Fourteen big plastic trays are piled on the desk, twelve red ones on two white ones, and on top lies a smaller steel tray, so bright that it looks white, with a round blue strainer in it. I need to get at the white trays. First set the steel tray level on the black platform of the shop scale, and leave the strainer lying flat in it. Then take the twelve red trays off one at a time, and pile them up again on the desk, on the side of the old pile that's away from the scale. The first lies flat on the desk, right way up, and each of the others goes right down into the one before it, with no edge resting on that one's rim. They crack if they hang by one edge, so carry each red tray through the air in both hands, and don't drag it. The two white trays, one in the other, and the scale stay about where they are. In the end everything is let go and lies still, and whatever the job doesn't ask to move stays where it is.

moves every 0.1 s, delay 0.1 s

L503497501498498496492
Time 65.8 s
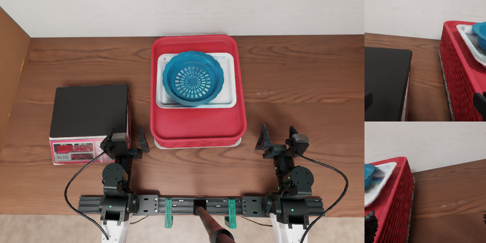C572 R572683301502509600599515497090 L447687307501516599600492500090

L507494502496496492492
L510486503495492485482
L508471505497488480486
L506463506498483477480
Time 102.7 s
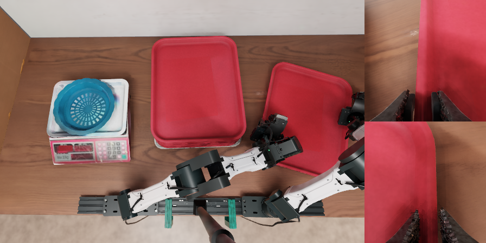C572 R664722331537567564593474474015 L575718322517552584594517470014

R488504514508495508490 L491528499498496501490
R488501513509496508490 L491525498498496501490
R488498513509496508490 L491524498498496500490
R488497513509496509490 L491523498498496500490
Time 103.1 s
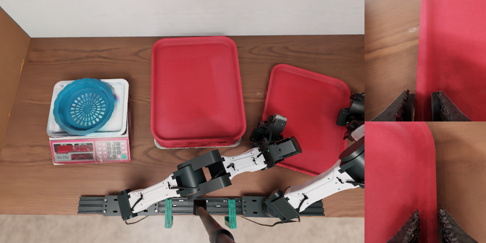C572 R664724331537567564593474474014 L575719322517552584594517470014

R488497513508496509490 L491523498498496501490
R488497513508496509490 L491523498498496501490
R489497513508497508490 L491523498498496500490
R489497512507497508490 L492521499499497501490
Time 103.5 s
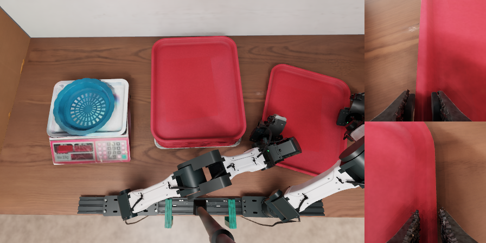C572 R664724331537566565593474474014 L575720322516552584594516471014

R490498509506497508490 L492518499499497502490
R491498507505497507490 L492514499499498503490
R492499506504498506490 L493510499499499503490
R493499505503498505490 L495506500
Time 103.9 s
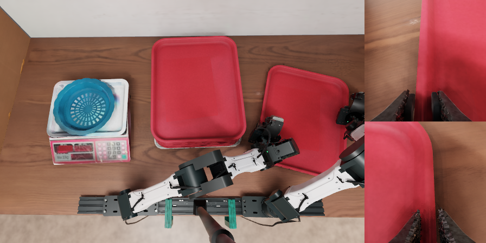C572 R663723333533564569594478475012 L574723322515553584596514474014

R495500502502499504490 L497505500
R498500501 L499504500
L500503500
L500502500
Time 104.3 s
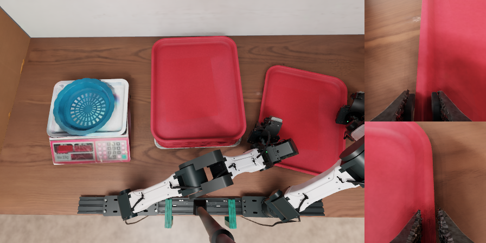C572 R662723334531564570595481475011 L573724322514552584596515475014

L500502500
hold
hold
hold
hold
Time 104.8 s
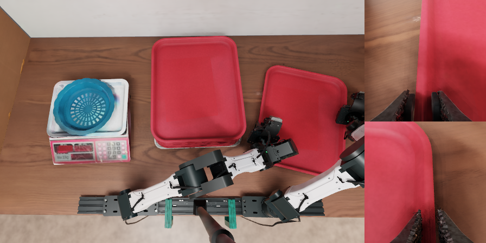C572 R662723334531564570595482475010 L573724322514552584595516475014

hold
hold
hold
hold
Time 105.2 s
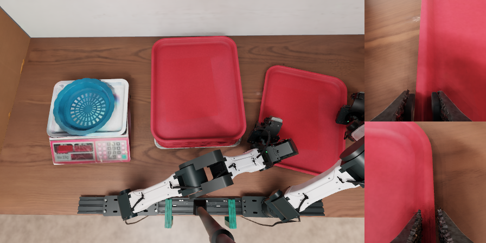C572 R662723334531564571595482475010 L573724322514552584595517474015

hold
R500500499499501499529 L501501499499501500524
R500500499499501499529 L501501499500501500524
R501500499499500498519 L502500500500500497518
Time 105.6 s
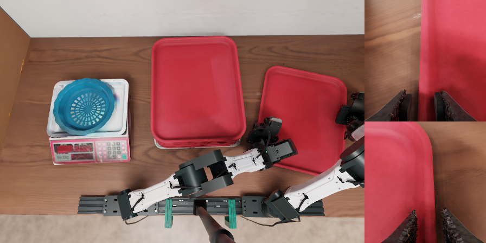C572 R662723333530564570595484474038 L571725322511553584593524473036

L506497499499499493500
L506498498498499492500
L506498498498499493500
R501492499 L506490498499499493500
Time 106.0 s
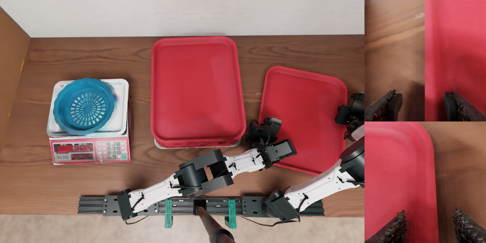C572 R662723333530564570595484474038 L571725322511553584593523473037

R501484499 L505482498499499495500
R501466500 L505464498499500496500
R503446502502500497500 L505446499500500496500
R508429506504500494500 L507428500501500495500
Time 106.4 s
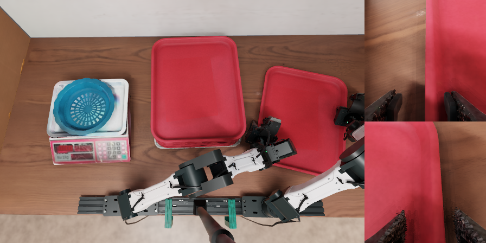C572 R660724331527569567596487475038 L570725321511555583594522473037

R511434510506500492500 L511430503503499492500
R511434509506500492500 L514417505506499489500
R507455505504500495500 L512427505506499489500
R506448504504500495500 L510419505506499489500
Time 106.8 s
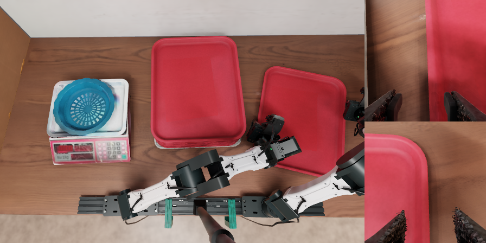C572 R661710332528568568596485475038 L570718320509559580592525471037

R506454504504500495500 L509428504506498490500
R507441505505500493500 L509418505506498490500
R507449505505500494500 L507427505506498490500
R504442505505499494500 L505419505507498489500
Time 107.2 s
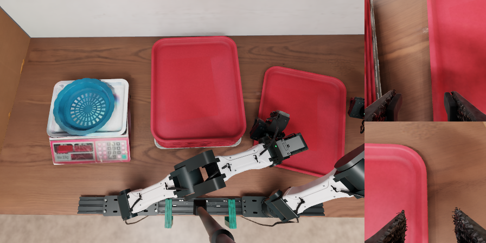C572 R661703333528569567596486475038 L571710320509559580592525471037

R502437505504499494500 L501414504507498490500
R502445505505499494500 L502422504507498490500
R497449508506499492500 L497426506507498489500
R488459508505498494500 L489434506506497490500
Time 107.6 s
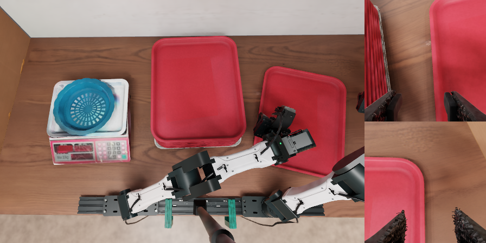C572 R661691333529567568596485475038 L572698321511558581593523471037

R474468512503498496500 L475444507506496492500
R464473515503497496500 L463453508505495494500
R458479514503498497500 L458461508505495495500
R456487511502498498500 L458465508505495495500
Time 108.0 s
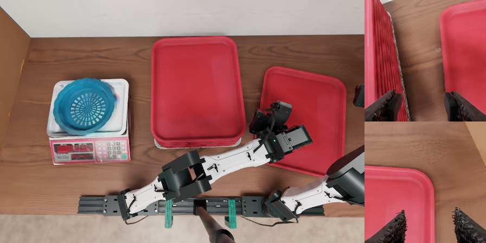C572 R653687338527566570596482479038 L564693322510557581594521474037

R459490510 L458467507505496495500
R460491510502500499500 L459468507505496496500
R460489510 L459468507505496496500
R460489510503500499500 L460469507505496496500
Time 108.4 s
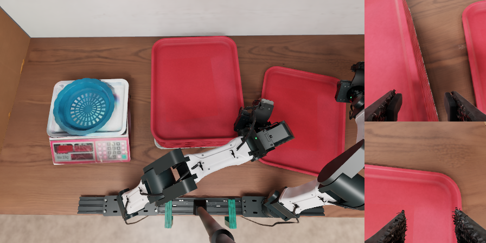C572 R639687343525567570597482483038 L551693324507557582595520478037

R461489509503500499500 L460470506505496497500
R462490509503500499500 L460471506505497497500
R461490509 L460472506506497497500
R462490510503501499500 L460473506505497497500
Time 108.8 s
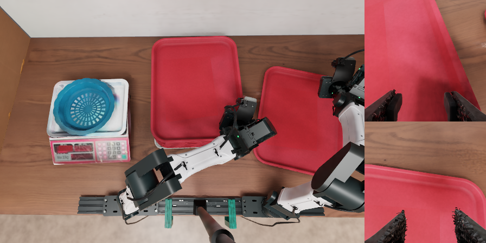C572 R625688348521566572598482488038 L538692326505557582596519481037

R462490510503501499500 L459474506505497498500
R463490509503501500500 L459474506505497497500
R463491509503501500500 L460475506505497498500
R463490509503501500500 L461476506505497498500
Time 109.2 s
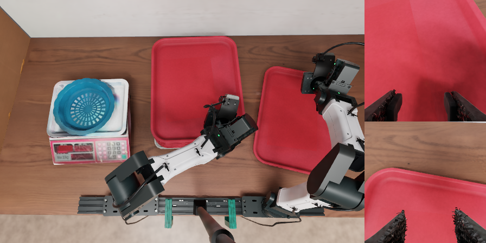C572 R611688353519567572598482491038 L525692328502557582597519485037

R462490509503501499500 L461477506505497498500
R463490509503501499500 L461478506505497498500
R463491510503501499500 L461478506505497498500
R464491511504501500500 L461479505505497499500
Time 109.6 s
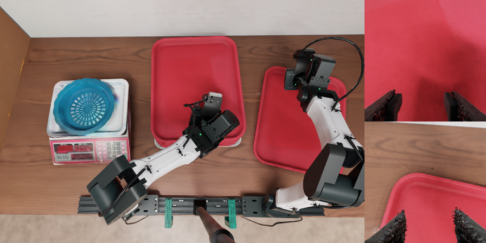C572 R596689357517567572598481495038 L512692330499557582598518488037

R465492512504502500500 L461480505505497499500
R465494514503502500500 L461481505505497499500
R464495516502501500500 L461481505505498499500
R465495518 L462481505505498499500
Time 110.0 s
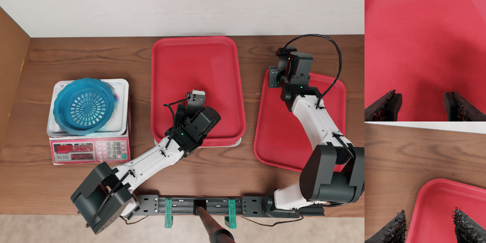C572 R582689360515566574598480498038 L499692332496557582598517493037

R465493518503501500500 L462482505504498500500
R464494517 L462483505504498500500
R464495517502501500500 L463484505504498500500
R464495517 L463484504505499500500
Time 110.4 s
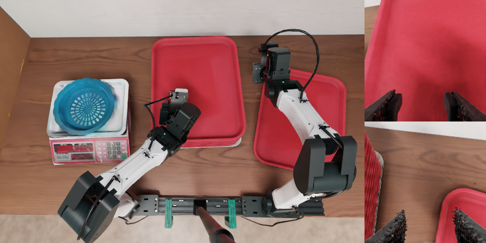C572 R569689365513566574598480501038 L485692333493557582598517497037

R464495518502501501500 L463484505505499500500
R464495517 L464485504504499501500
R472495514502501501500 L473485503504500501500
R479498512 L479488503504501500500
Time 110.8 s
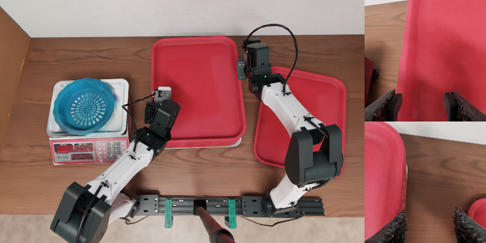C572 R556690370510566574598480504038 L472693335490557581599517500037

R483501511502502500500 L483491503505501500500
R489500509502502500500 L488491501505500501500
R493504507502502500500 L494494500504500501500
R498503507503502501500 L496495501505500501500
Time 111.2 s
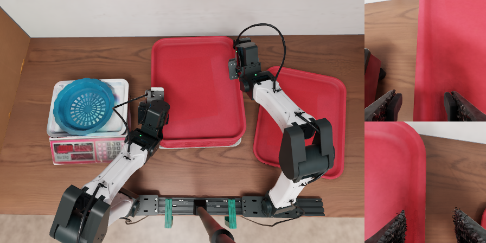C572 R550693371510567574598479505038 L468695336490557581599516500037

R499505506503502501500 L496497501505500500500
R499509503 L495500501503499501500
R499513500 L496500501
R499517498 L496500501502499502500
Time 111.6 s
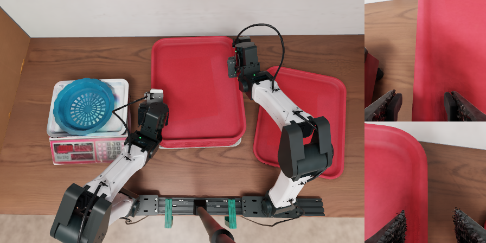C572 R550692374510564577598480504038 L467697335492556583599515500037

R499517498 L496499501503499501500
R499517498 L496499502503499501500
R499514498 L496498502503499502500
R500512498 L496497500
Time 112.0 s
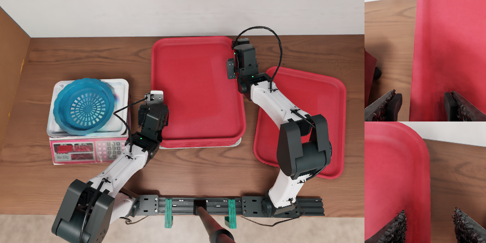C572 R550695374510564576598480504038 L467699336492555583599515500037

R500509498 L495497499
R500508498 L495497499
R500508498 L495497499
R500508498 L495497499
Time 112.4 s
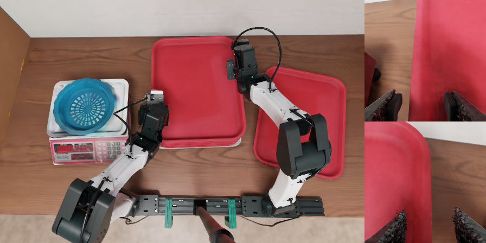C572 R550696374510564576598480504038 L467699336492554584599515500037

R500507498 L495497499
R500504499 L495497499
L495497499
L496497499
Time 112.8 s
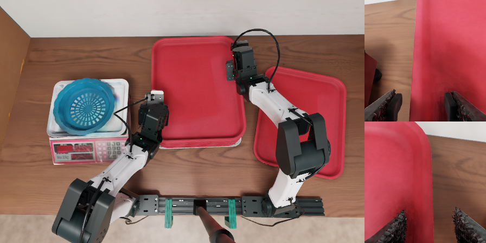C572 R550697373511564576598480503038 L467699336492554584599516499037

L497498500
L499498500
L500498500
L500498500
